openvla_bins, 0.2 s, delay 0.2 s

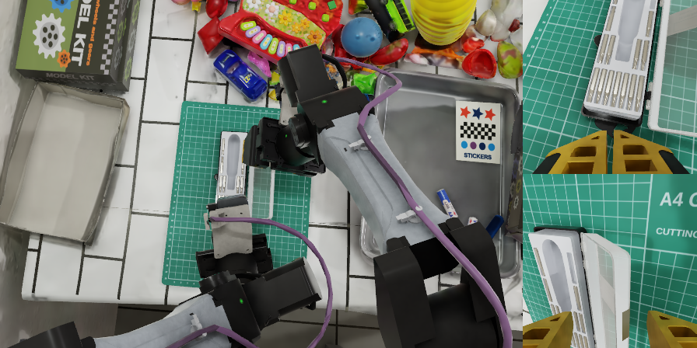R 12 -24 827, -39 19 90, 92 16 36, 45. L -46 84 818, -13 -52 85, 99 -16 6, 0. Camera 849, 0 -22 -98

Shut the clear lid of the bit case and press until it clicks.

128 128 128 128 128 128 125 128 127 131 128 128 128 0
